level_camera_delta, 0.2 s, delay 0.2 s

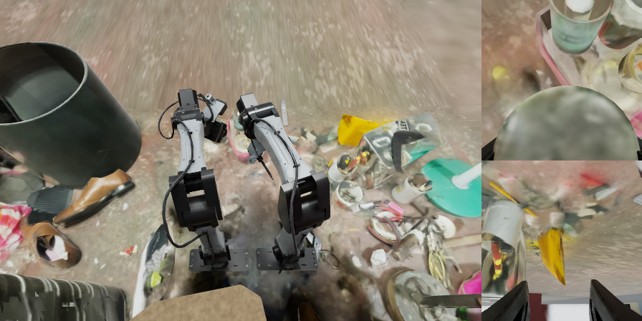R 130 694 464, 56 77 31, -49 0 87, 43. L -98 733 543, 33 80 50, 86 -4 -50, 64. Camera 923, -1 87 49, 100 2 0

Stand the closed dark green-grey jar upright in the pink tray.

R527486476501498500499 L542469520507498501484
